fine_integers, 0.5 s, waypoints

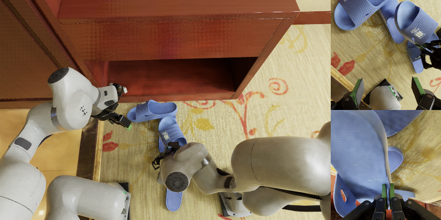R 173 9 139, 48 1 -88, -32 93 -16, 7. L 267 191 288, -14 -34 -93, -52 -77 36, 87. Camera -31 43 1086, 40 -4 -92, -11 -99 0
17294,944,13856,-4889,26018,-1050,661,26650,19103,28801,26528,-7863,-544,8699

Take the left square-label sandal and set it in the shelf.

12372,5954,15825,-8182,25581,-37,13,23576,13301,25109,23912,-9852,-2892,8701
